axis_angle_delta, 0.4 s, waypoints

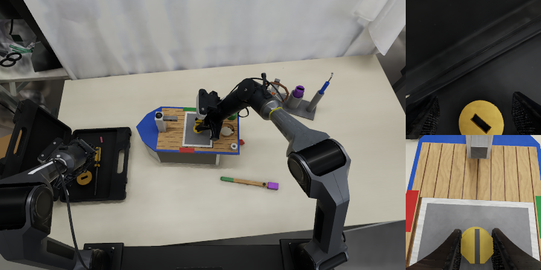R 397 -4 153, 2 64 -77, 100 -3 1, 26. L 279 419 76, 8 50 -86, 89 -42 -16, 65. Camera 0 -11 866, 45 0 -90, -3 -100 -1

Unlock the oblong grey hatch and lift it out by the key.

right position: 0.0 -0.1 2.8; rotation: 0.65 0.75 -0.15 0.4; gripper: 0.0
left position: 0.0 0.0 0.0; rotation: 0.55 0.72 -0.43 0.1; gripper: 6.5
